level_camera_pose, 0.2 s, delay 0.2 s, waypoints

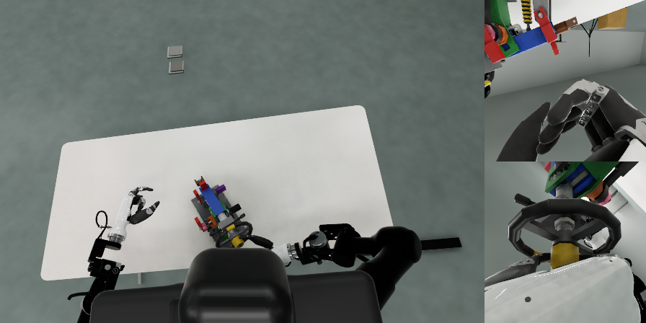R -32 1050 200, -83 -16 53, -49 67 -56, 30, tips -36 119 222, -30 166 204, -40 120 159, -60 125 150, -80 130 142. L -299 1015 340, 85 1 53, -53 -4 85, 42, tips 36 115 225, 30 173 207, 41 123 159, 61 128 151, 82 135 145. Camera 1224, -1 91 41, 100 2 0
R492763300417484553451567444030t500500500i500500500m500500500r500500500l500500500 L425754335585501553447496585042t500500500i500500500m500500500r500500500l500500500

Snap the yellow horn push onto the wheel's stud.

R492762299417483553451567444000 L425754335585501552448496585044t500501500
